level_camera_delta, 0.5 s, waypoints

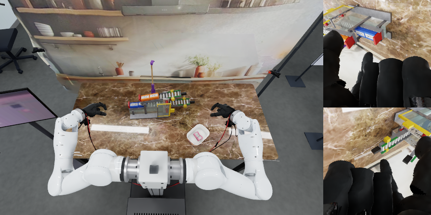R 342 992 566, -92 37 13, -29 -42 -86, 52, tips -7 -107 213, 5 -179 200, -24 -127 100, -12 -128 91, 9 -120 81. L -372 995 574, 89 46 -1, -21 41 89, 45, tips -35 116 205, -20 168 200, -28 125 101, -16 123 93, 2 118 87. Camera 1264, 0 85 53, 100 0 0

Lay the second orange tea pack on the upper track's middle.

R518503488497504504499t499501500i500501500 L500500500500500500502i500499500r500500500l500500500
